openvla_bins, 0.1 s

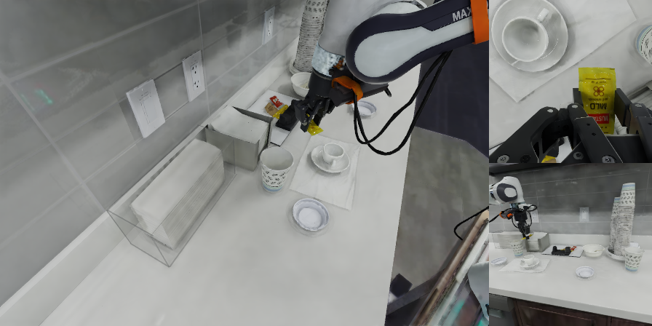R 181 -105 667, -6 63 77, -87 34 -35, 36. Camera 574, 2 -68 -73

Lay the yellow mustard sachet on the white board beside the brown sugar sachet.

124 121 134 128 126 127 0
